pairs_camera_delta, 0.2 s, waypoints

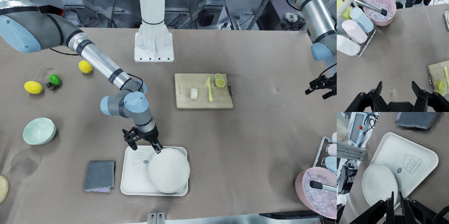R -53 180 747, 20 72 67, -55 -48 68, 19. L 678 -76 728, -19 48 86, -97 -23 -8, 87. Camera 808, 6 -42 -91

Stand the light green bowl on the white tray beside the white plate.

R: position x=-27 y=-48 z=-64 rotation rx=+0.1 ry=+0.1 rz=-0.2 grip=+1
